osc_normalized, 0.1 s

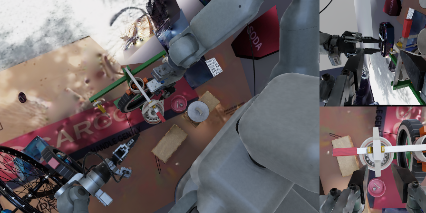R 349 -23 421, 8 33 -94, 97 -23 0, 34. L 292 161 468, 0 -97 -26, 5 26 -97, 49. Camera 152 191 1365, 17 -19 -97, -75 -66 0

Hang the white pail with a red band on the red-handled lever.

done
